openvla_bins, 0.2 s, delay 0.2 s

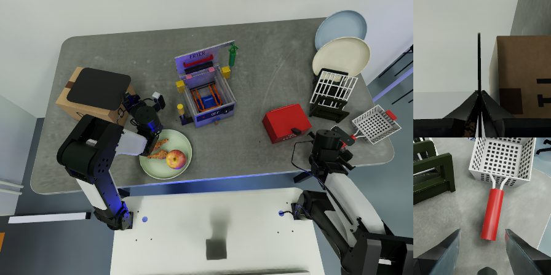R 457 23 770, 68 -25 69, 62 69 -36, 44. L -293 -154 770, -66 -69 29, 1 38 92, 3. Camera 801, -2 -38 -92

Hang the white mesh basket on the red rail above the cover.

128 129 128 129 128 128 130 152 147 118 127 137 144 0
